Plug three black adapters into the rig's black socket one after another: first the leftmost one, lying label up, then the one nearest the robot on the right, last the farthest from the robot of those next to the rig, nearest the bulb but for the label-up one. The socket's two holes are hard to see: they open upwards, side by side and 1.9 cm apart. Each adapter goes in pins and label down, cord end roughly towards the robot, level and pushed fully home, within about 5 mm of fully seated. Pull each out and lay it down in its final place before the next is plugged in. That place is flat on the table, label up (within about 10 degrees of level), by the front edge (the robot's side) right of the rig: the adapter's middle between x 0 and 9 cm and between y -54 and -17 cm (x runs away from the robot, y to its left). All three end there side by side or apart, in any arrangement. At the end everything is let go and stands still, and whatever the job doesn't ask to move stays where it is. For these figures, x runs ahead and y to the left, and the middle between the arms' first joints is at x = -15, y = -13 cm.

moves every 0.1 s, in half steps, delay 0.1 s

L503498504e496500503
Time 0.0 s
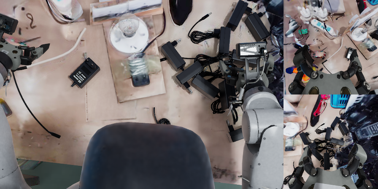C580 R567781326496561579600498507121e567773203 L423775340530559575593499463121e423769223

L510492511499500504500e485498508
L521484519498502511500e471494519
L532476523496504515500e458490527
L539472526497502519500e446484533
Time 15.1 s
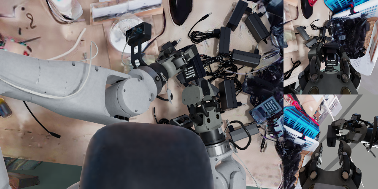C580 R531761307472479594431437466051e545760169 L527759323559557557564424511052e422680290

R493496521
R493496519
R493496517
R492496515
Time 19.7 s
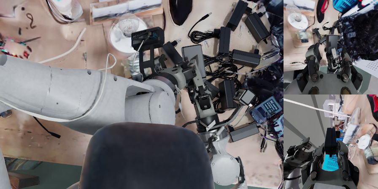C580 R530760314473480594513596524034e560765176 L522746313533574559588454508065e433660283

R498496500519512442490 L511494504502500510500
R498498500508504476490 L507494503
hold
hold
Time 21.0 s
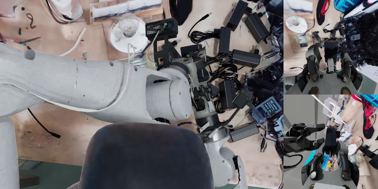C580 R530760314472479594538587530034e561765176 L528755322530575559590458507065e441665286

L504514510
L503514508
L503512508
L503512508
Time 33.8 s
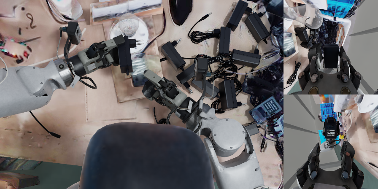C580 R499768310424514563505599485069e574770196 L488771332588505547496402517053e388708275

R494498503 Le492518489
Le492514489
hold
hold
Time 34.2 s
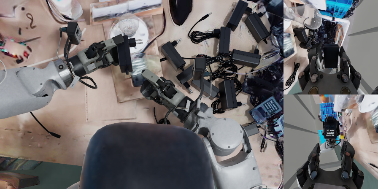C580 R499768310424514563505599485069e573771196 L488771332588503547495402517053e387710274

hold
hold
hold
hold
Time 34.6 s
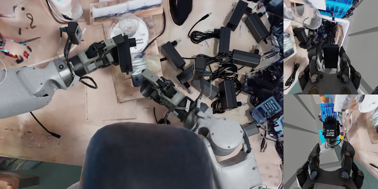C580 R498768310424514563505599485069e573771197 L488771332588503547494402516053e387710274

hold
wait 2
R480504515
R464506530
R460504531
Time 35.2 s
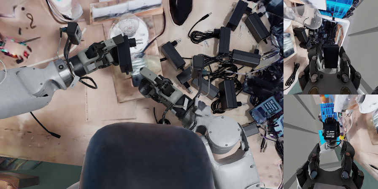C580 R495768313424514564505599485069e571772199 L488771332588503547494402517053e387710274

R468502525502498502500
R478502518
R482502513
R483502511
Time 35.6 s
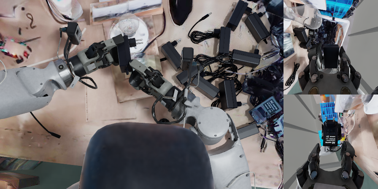C580 R490769318423513563505599486069e567773204 L488771332588503547494402517053e387710274

R485502510
R487502510
R487502508
R487502508
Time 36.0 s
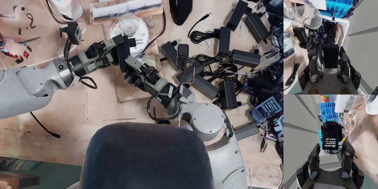C580 R488769320423513563505599486069e565773207 L488771332588503547494402517053e387710274

R487502510
R493500505
R498500500500500500460
R500500500500500500460
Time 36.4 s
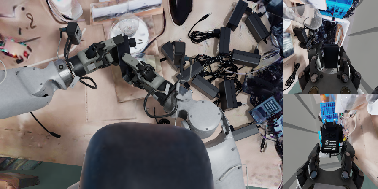C580 R486770321423513563505599486056e564774208 L488771332588503547494402517053e387710274

R500500500500500500460
R500502500500500498460
R500502500500500498460
R500500500500500500460
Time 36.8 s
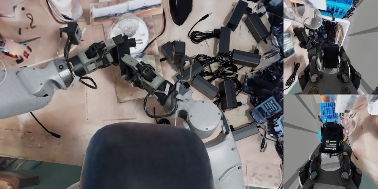C580 R486769321423513563505599486053e564774208 L488771332588503547494402517053e387710274

hold
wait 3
L500500500500502500517
L500500500500502500517
L500500500500500500514
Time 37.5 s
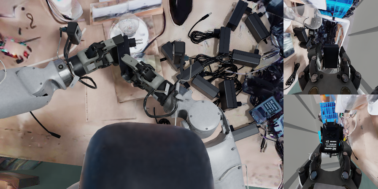C580 R486770321423513563505599486053e564774208 L488771332588503547494402517065e387710274

hold
hold
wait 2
L478500487
L456500477
